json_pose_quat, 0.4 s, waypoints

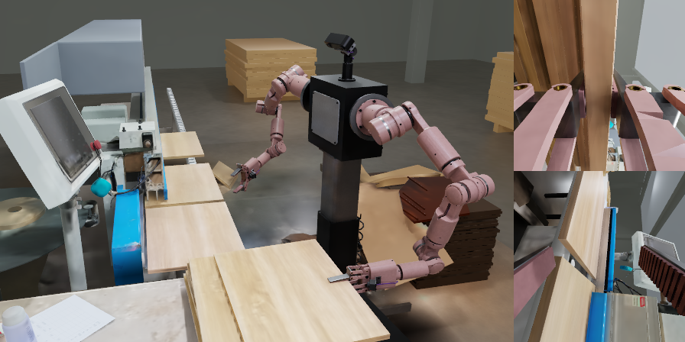R 328 -307 101, 78 60 -18, 14 11 98, 80. L 305 598 124, 99 -12 -4, 4 0 100, 16. Camera 935 1679 923, -32 -88 -34, -94 34 0
{"right": {"position": [0.328, -0.307, 0.101], "rotation": [0.282, 0.339, 0.689, 0.576], "gripper": 0.080}, "left": {"position": [0.305, 0.598, 0.124], "rotation": [0.519, 0.540, 0.478, 0.458], "gripper": 0.016}}

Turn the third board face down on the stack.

{"right": {"rotation": [0.286, 0.337, 0.688, 0.576], "gripper": 0.081}, "left": {"position": [0.305, 0.597, 0.119], "rotation": [0.523, 0.536, 0.475, 0.462], "gripper": 0.001}}
